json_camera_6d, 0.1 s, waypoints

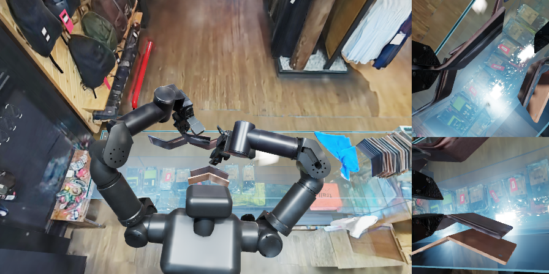R 32 112 1127, -34 42 84, -17 86 -49, 20. L -107 -33 1129, -6 42 90, -80 52 -30, 5. Camera 1174, 2 -49 -87
{"right": {"position": [0.032, 0.112, 1.127], "rotation": [0.924, 0.310, 0.222, -0.169, 0.855, -0.490], "gripper": 0.020}, "left": {"position": [-0.107, -0.033, 1.129], "rotation": [0.591, 0.746, -0.307, -0.804, 0.516, -0.296], "gripper": 0.005}}

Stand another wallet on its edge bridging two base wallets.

{"right": {"position": [0.028, 0.116, 1.127], "rotation": [0.947, 0.237, 0.218, -0.104, 0.866, -0.489], "gripper": 0.020}, "left": {"position": [-0.110, -0.032, 1.132], "rotation": [0.651, 0.697, -0.301, -0.757, 0.566, -0.327], "gripper": 0.000}}
